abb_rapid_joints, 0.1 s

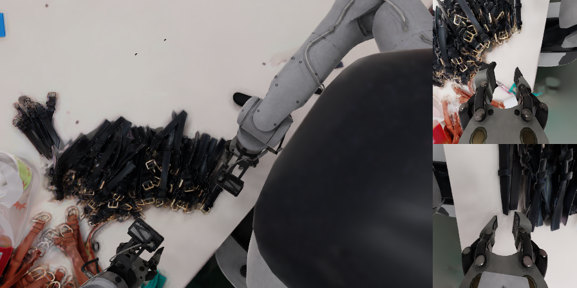R joints -18 -45 -17 -122 -40 -6 54, 216 -50 26, -1 34 -94, 100 7 1, 33. L joints 39 -1 -20 -125 43 -46 -25, 252 239 142, 0 -50 -86, -100 0 0, 35. Camera 206 51 931, 9 -12 -99, -79 -61 0
T_ROB_R: MoveAbsJ [-18.3,-45.1,-17.4,-122.2,-40.3,-5.5,54.0], vmax, fine, tool0;
T_ROB_R: g_MoveTo 32.8;
T_ROB_L: MoveAbsJ [38.6,-1.1,-20.2,-125.2,42.9,-46.0,-24.8], vmax, fine, tool0;
T_ROB_L: g_MoveTo 35.0;

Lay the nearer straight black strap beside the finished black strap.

T_ROB_R: MoveAbsJ [-18.3,-45.0,-17.5,-122.4,-40.1,-5.9,54.0], vmax, fine, tool0;
T_ROB_R: g_MoveTo 33.7;
T_ROB_L: g_MoveTo 35.6;
